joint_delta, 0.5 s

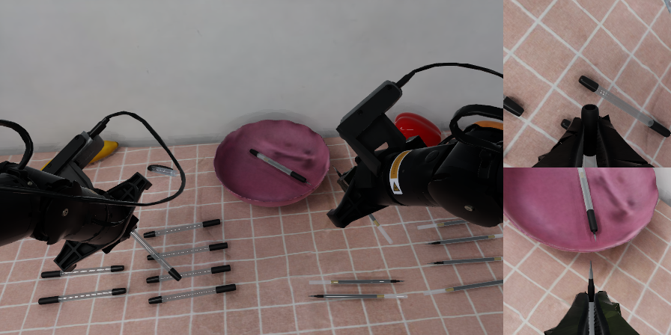R joints 30 98 -58 -25 10 10, 401 -80 138, 63 30 -71, 61 -76 22, 4. L joints -12 95 -51 9 19 -67, 379 229 93, 51 -3 -86, 60 -70 39, 8. Camera 22 23 557, 70 4 -71, -1 -100 -7

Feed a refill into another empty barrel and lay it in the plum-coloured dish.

R441452536377289768496 L433454551593329570492
